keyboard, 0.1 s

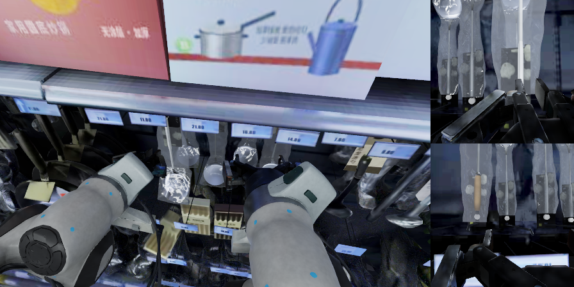R 92 390 368, 3 36 93, -100 0 3, 88. L -158 460 449, 20 39 90, -98 1 21, 20. Camera 1605, 0 69 73, 100 0 0

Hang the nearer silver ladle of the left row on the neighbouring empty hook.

L> d1 w7
